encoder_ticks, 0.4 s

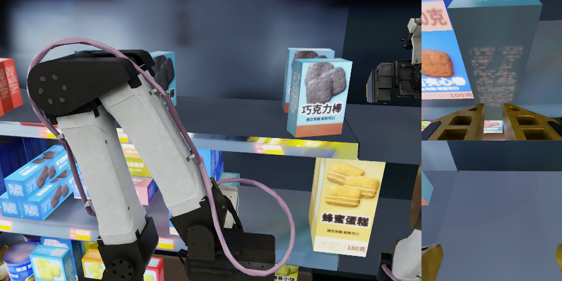R joints -17 52 65 -48 -16 -11, 274 -248 319, 84 3 -55, 4 -100 0, 94. L joints -90 78 16 -26 -69 -86, 155 75 68, 94 -1 -35, -2 -100 -3, 15. Camera -401 4 487, 91 15 -38, 16 -99 0
1851,2638,2786,1504,1865,1921,94,1026,2933,2227,1751,1260,1064,15

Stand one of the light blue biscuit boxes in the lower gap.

1851,2638,2786,1504,1865,1921,94,1110,2865,2177,2000,1296,1328,14
